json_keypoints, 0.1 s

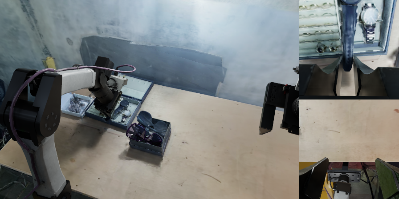R 278 -272 317, 48 2 -88, 2 -100 -2, 87. L 377 260 59, 36 -5 -93, -13 -99 1, 19. Camera -85 -79 717, 65 24 -72, 34 -94 0
{"right": {"points": [220.1, -274.6, 422.3, 277.0, -218.3, 318.0, 279.1, -325.3, 316.4]}, "left": {"points": [333.7, 266.2, 171.2, 374.3, 240.3, 59.5, 379.4, 279.1, 59.2]}}

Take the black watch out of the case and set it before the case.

{"right": {"points": [220.1, -274.6, 422.3, 276.9, -218.3, 318.1, 279.0, -325.3, 316.4]}, "left": {"points": [320.0, 266.7, 236.9, 366.8, 250.1, 127.2, 369.4, 269.9, 127.1]}}
